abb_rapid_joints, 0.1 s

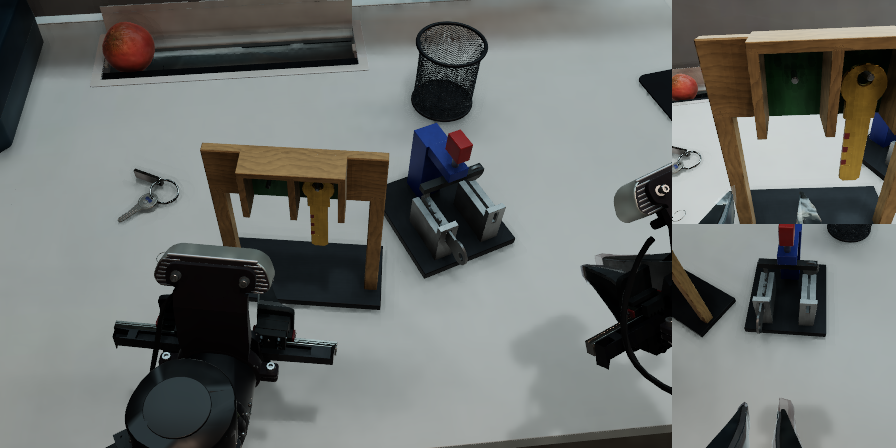R joints 21 34 35 -36 -2 -2, 227 -213 175, 73 32 -61, 40 -92 -1, 18. L joints -64 81 19 55 -54 -2, 271 82 152, 98 -16 -11, -17 -98 -4, 32. Camera -34 28 611, 60 -5 -80, -8 -100 0
T_ROB_R: MoveAbsJ [21.0,33.9,34.9,-36.2,-2.2,-1.6], vmax, fine, tool0;
T_ROB_R: g_MoveTo 17.9;
T_ROB_L: MoveAbsJ [-64.0,80.6,19.4,55.0,-53.9,-1.7], vmax, fine, tool0;
T_ROB_L: g_MoveTo 31.9;

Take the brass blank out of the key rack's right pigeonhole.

T_ROB_R: MoveAbsJ [23.4,39.9,42.3,-42.9,-2.8,-1.7], vmax, fine, tool0;
T_ROB_R: g_MoveTo 17.6;
T_ROB_L: MoveAbsJ [-66.4,89.1,26.2,53.2,-56.4,-6.4], vmax, fine, tool0;
